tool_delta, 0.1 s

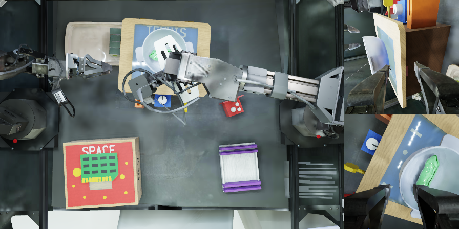R 16 669 133, -9 98 16, -43 -18 88, 31. L -174 731 148, 94 34 -6, -34 94 3, 36. Camera 886, 2 100 3, 100 -2 0

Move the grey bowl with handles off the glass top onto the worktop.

R496500524501499500499 L500500500500500500499
